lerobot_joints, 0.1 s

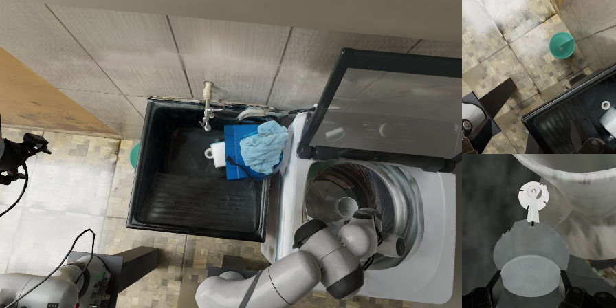R joints -45 66 -22 -92 42 128 -105, 247 -770 318, 1 36 -93, 22 -91 -35, 63. L joints -2 -33 2 -126 1 93 -58, 371 303 946, 1 0 -100, 85 -53 1, 88. Camera 282 -260 1749, 22 2 -98, 11 -99 0
{"right_j1.pos": -45.3, "right_j2.pos": 66.1, "right_j3.pos": -21.9, "right_j4.pos": -91.9, "right_j5.pos": 41.5, "right_j6.pos": 128.1, "right_j7.pos": -105.4, "right_grip.pos": 71, "left_j1.pos": -1.5, "left_j2.pos": -33.3, "left_j3.pos": 2.3, "left_j4.pos": -126.0, "left_j5.pos": 1.0, "left_j6.pos": 92.8, "left_j7.pos": -58.1, "left_grip.pos": 99}

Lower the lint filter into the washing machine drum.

{"right_j1.pos": -45.6, "right_j2.pos": 66.9, "right_j3.pos": -22.0, "right_j4.pos": -91.3, "right_j5.pos": 41.3, "right_j6.pos": 129.1, "right_j7.pos": -106.8, "right_grip.pos": 27, "left_j1.pos": -1.5, "left_j2.pos": -33.3, "left_j3.pos": 2.3, "left_j4.pos": -126.0, "left_j5.pos": 1.0, "left_j6.pos": 92.8, "left_j7.pos": -58.1, "left_grip.pos": 100}
